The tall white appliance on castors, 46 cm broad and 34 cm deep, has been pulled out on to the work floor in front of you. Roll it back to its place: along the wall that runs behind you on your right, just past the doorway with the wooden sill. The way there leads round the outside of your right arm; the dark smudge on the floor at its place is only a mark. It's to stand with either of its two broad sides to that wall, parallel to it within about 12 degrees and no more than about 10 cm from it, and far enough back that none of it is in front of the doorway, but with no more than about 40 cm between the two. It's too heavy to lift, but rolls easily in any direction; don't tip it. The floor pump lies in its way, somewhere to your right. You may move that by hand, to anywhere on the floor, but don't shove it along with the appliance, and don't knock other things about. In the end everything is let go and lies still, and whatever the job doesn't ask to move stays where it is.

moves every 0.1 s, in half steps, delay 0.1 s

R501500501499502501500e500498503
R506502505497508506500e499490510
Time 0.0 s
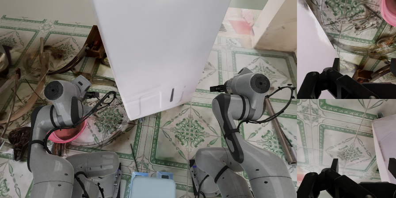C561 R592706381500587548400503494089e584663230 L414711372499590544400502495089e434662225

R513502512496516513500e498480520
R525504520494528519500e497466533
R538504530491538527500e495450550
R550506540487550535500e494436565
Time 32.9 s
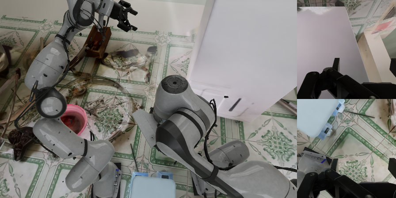C561 R509684313492600494451501587089e598653244 L483657452576563517500475597089e398662336

R505508616480512492500e506422638
R500526639477518487500e490416667
R493550659476522478500e470418690
R489580675477526468500e444426703
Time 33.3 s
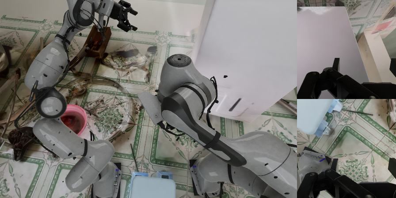C561 R512687329492598484454510588089e600645259 L483657452576562517500475597089e398662336

R488612685481530458500e417440709
R492640689487532450500e388460704
R504662688496532439500e362480691
R518674685506530432500e342502669
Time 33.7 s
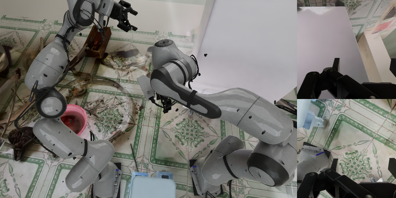C561 R514709358508596472472529591089e589637289 L483657452576563516500475597089e398662336

R533672680517526426500e325522646
R547658676526522421500e317540620
R558634670536518419500e316556594
R568602671546514417500e316568564
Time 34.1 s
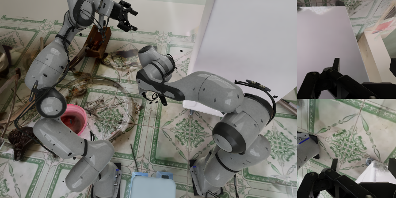C561 R520734378534590474490531594089e570638306 L483657452576562516500475597089e397662336

R571564671556508416500e318576536
R561524662560502420500e325580513
R544490647561496428500e346582497
R527462631557492438500e368576484
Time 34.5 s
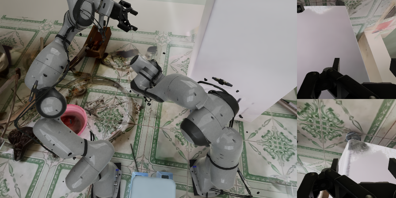C561 R534747401568573492502509600089e546648313 L483657452577562516500475597089e397663336

R515446611552492447500e393568480
R504442590544492459500e417556481
R496450567534494469500e443542485
R492462547525494479500e464526492
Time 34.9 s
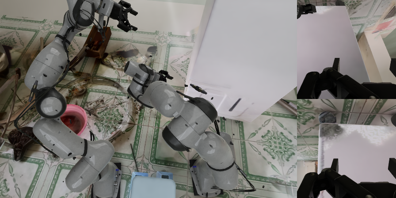C561 R537743413582557506499491600089e533655311 L483657452577562516500475597089e397663336

R490470532518496487500
R491474522512496492500
R491476519513498495500
R491478516511498497500
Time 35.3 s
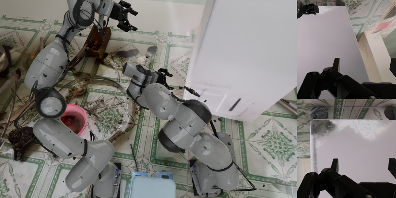C561 R537742415584554508498488599089e530658310 L483657452577562516500475597089e397663336

R489478515510496495500
R491484510508496497500
R492490506506498497500
R496496502
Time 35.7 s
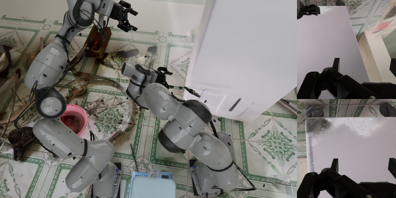C561 R536739416584552512496483599089e530658310 L483657452577562516500475597089e397663336

hold
hold
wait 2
R518502525501506499500
R536502549504510498500
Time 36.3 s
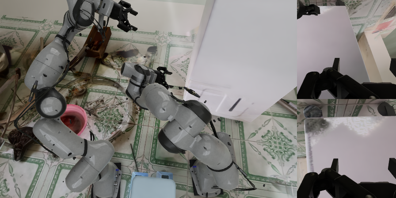C561 R536739417584552512496482598089e529658311 L483657452577562516500475597089e397663336

R550502573506514500500
R541504565504512501500
R538506568504512501500
R531510569503512503500
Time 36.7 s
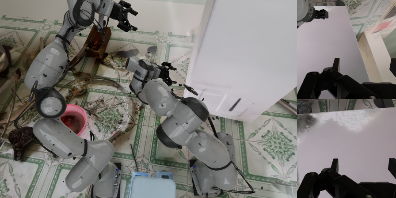C561 R544738426586550509503478597089e528662316 L483657452577562516500475597089e397663336

R533512576504512504500
R524514563502508504500
R527514568499508504500
R527514571499510504500
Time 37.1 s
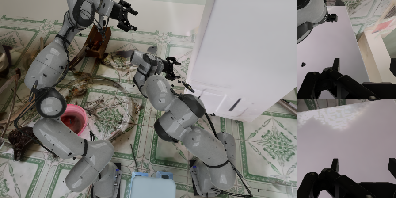C561 R551737435587549506509473596089e527667324 L483657452577562516500475597089e397663336

R533514579500512506500
R525514564499508504500
R530516565499510504500
R531516564499510504500
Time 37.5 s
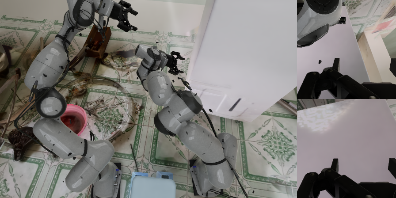C561 R558737446587549503514469594089e527673332 L483657452577562516500475597089e397663336

R536516571499512504500
R526514554496510504500
R533516535495508506500
R536516517493506505500
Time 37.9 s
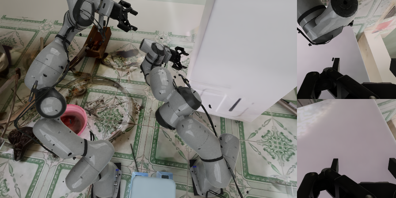C561 R564737454588548500519466592089e528678339 L483657452577562516500475597089e397663336

R544514502492506506500
R554512498493506507500
R572512498492510506500
R593512499492516506500
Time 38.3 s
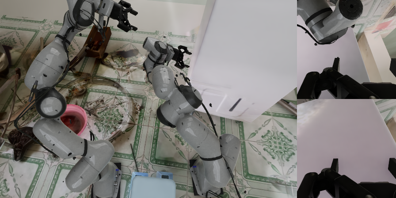C561 R569738456588548498521466592089e530680342 L483657452577562516500475597089e397663336

R615512499492520506500
R629510496492522506500
R613510495490520505500
R610510490490520505500
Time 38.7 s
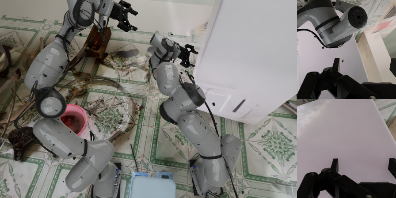C561 R583738457586550491530465589089e535680346 L483657452577562516500475597089e397663336

R604510487490520505500
R594510486492518503500
R593510485493520505500
R595510482493520505500
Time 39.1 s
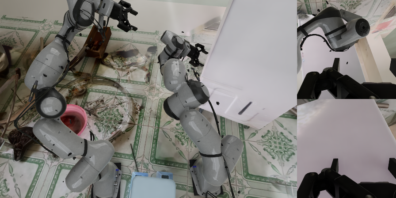C561 R597738457585549483537466586089e540681351 L483657452577562516500475597089e397663336

R591510481492520506500
R597510475492522506500
R601510470492522506500
R599510469492522506500
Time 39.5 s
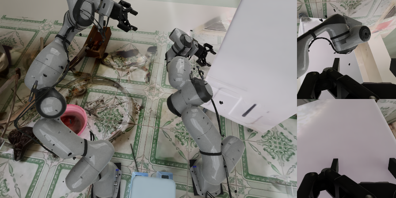C561 R610738456583550476544465583089e544682355 L483657452577562516500475597089e397663336

R600510465492524506500
R602510460492524506500
R596510461492524506500
R596510458492524506500
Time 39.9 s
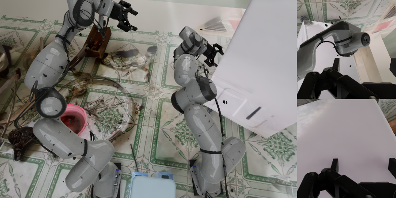C561 R622738453581550469551465579089e549683358 L483657452577562516500475597089e397663336

R596510455492524506500
R590510455492522506500
R589510451493522507500
R590510449493524507500
